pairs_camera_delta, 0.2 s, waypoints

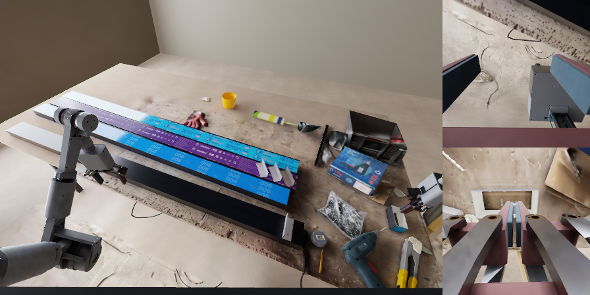R 741 251 772, -1 70 71, 38 -66 65, 3. L -409 133 728, -2 68 74, 100 0 2, 78. Base. Camera 803, 0 -71 -71

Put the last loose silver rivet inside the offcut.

R: position x=-1 y=+8 z=+8 rotation rx=-0.3 ry=+0.2 rz=-0.4 grip=-3 | L: position x=+0 y=+0 z=+0 rotation rx=+0.1 ry=+0.0 rz=+0.0 | base forward=+0 left=+0 turn_left=+0.0
